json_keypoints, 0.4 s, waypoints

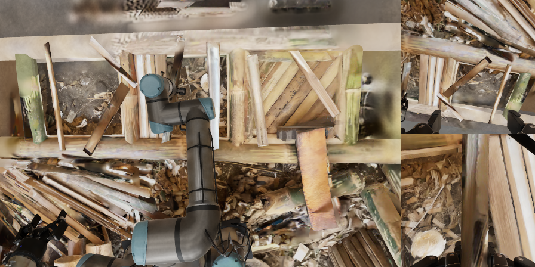R 700 -113 210, -1 2 -100, 36 93 2, 35. L 372 272 596, 49 0 -87, 0 100 0, 87. Camera 586 -403 1446, -7 17 -98, -21 -97 -15
{"right": {"points": [701.2, -115.8, 329.7, 690.1, -139.1, 209.3, 710.2, -87.5, 210.2]}, "left": {"points": [313.8, 272.1, 701.1, 372.3, 325.5, 596.1, 371.8, 218.2, 596.2]}}

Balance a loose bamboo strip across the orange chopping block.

{"right": {"points": [651.1, -309.2, 356.9, 644.3, -309.8, 236.7, 655.6, -293.0, 237.6]}}
